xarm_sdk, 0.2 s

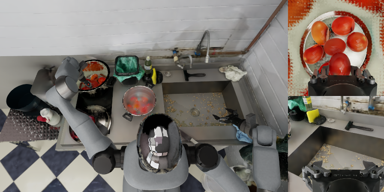R 299 -450 168, 73 34 -60, 40 -92 -4, 102. L 588 468 85, 13 -6 -99, -64 -77 -4, 53. Camera -119 42 1150, 49 0 -87, -3 -100 -1
right.set_servo_cartesian([299.3, -450.0, 167.9, -176.4, -53.3, 20.5])
right.set_gripper_position(850)
left.set_servo_cartesian([588.4, 467.5, 84.6, -177.7, -7.8, -40.3])
left.set_gripper_position(447)

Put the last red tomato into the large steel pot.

left.set_servo_cartesian([589.7, 464.4, 81.7, -178.2, -8.4, -40.1])
left.set_gripper_position(405)
